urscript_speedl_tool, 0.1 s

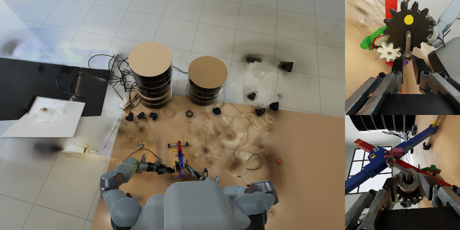R 83 1396 222, -74 6 67, 4 100 -4, 41. L 3 1427 189, 98 17 -13, 3 -69 -72, 16. Camera 1517, 0 92 40, 100 0 0

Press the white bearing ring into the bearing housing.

speedl(in_tool([0.000, 0.000, 0.000, 0.00, 0.00, 0.00]), a=5) # right
rq_move(255) # right
speedl(in_tool([-0.004, 0.000, -0.001, 0.00, 0.00, 0.00]), a=5) # left
rq_move(255) # left
